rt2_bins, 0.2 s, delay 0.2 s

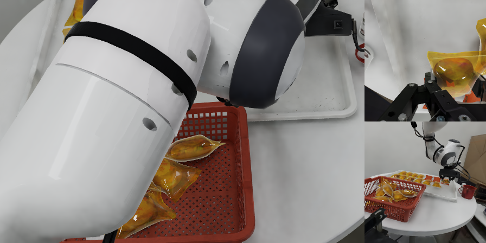R 825 -170 61, 44 7 -89, -15 99 0, 49. Camera -97 -209 855, 61 21 -76, 19 -97 -12

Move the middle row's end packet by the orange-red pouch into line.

0 129 128 123 128 127 127 230
